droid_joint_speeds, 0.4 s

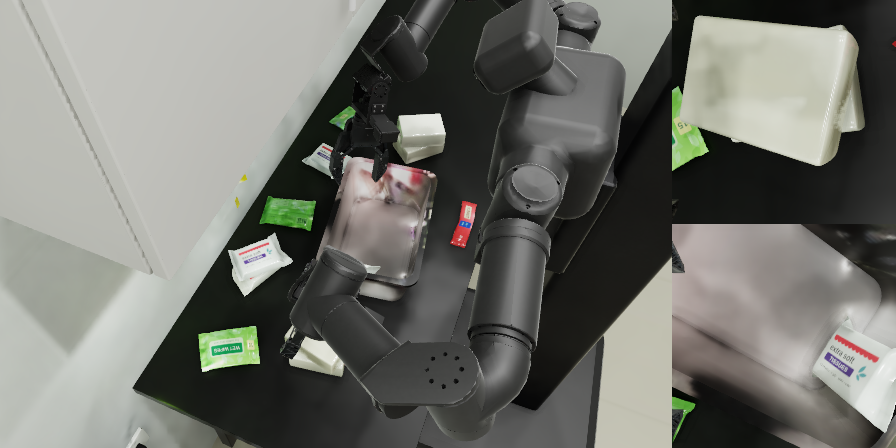R joints 85 -134 -71 -126 -20 31 48, 351 -20 162, -4 35 -94, 77 61 20, 89. L joints 82 86 66 -127 -57 -39 -47, 325 365 125, 31 1 -95, -5 100 0, 108. Camera 59 803 1167, 23 -55 -80, -92 -39 1

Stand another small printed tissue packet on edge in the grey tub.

[-0.28, 0.03, 0.50, 0.35, 0.88, -0.76, 0.35, 0.08, 0.22, 0.69, -0.14, 0.70, 0.46, 0.82, -0.05, 0.00]
